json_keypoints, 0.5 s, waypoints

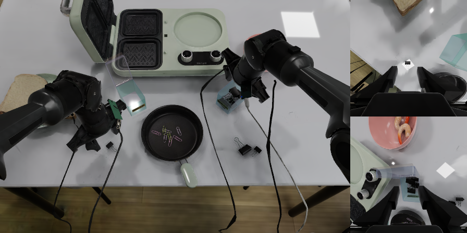R 428 -159 85, 29 1 -96, -77 -59 -24, 42. L 290 184 56, -1 1 -100, 75 -66 -1, 44. Camera 17 10 680, 47 0 -88, -1 -100 0
{"right": {"points": [392.6, -159.8, 199.8, 451.5, -141.0, 92.5, 403.9, -177.2, 77.7]}, "left": {"points": [291.0, 182.8, 175.9, 314.0, 162.2, 55.6, 265.9, 205.0, 56.3]}}

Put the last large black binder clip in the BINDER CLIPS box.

{"right": {"points": [392.2, -162.7, 192.5, 445.5, -147.9, 83.0, 405.3, -177.3, 71.4]}, "left": {"points": [291.0, 182.8, 176.0, 314.3, 161.9, 55.7, 265.4, 205.4, 56.4]}}
